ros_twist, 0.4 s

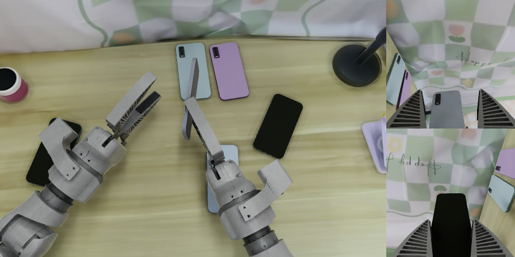R 494 -10 146, 91 42 0, 6 -11 -99, 72. L 538 70 155, 77 -64 8, -9 1 100, 94. Camera 255 13 773, 31 -3 -95, -2 -100 3

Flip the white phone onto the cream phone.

right_twist: {linear: {x: -0.003, y: -0.100, z: -0.027}, angular: {x: -0.72, y: 0.09, z: -0.02}}
right_gripper: {position: 0.051}
left_twist: {linear: {x: 0.008, y: 0.017, z: 0.006}, angular: {x: -0.01, y: -0.01, z: -0.01}}
left_gripper: {position: 0.096}
